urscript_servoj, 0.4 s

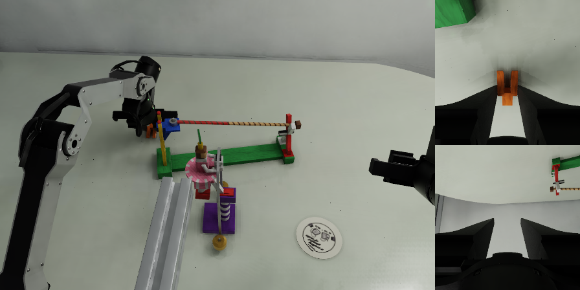R joints -8 42 45 -38 0 0, 260 -327 267, 81 -12 -58, 15 99 0, 40. L joints -10 141 110 -38 -6 -14, 543 204 16, 37 3 -93, -8 100 0, 26. Camera -122 -37 708, 66 5 -75, 8 -100 0
servoj([-0.1424, 0.7385, 0.7850, -0.6616, -0.0039, 0.0048]) # right
rq_move(138) # right
servoj([-0.1828, 2.4579, 1.9158, -0.6634, -0.1027, -0.2487]) # left
rq_move(181) # left

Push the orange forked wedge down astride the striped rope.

servoj([-0.0213, 0.8506, 0.9047, -0.7203, -0.0666, 0.0858]) # right
rq_move(137) # right
servoj([-0.1905, 2.4200, 1.9680, -0.7549, -0.0983, -0.2296]) # left
rq_move(255) # left
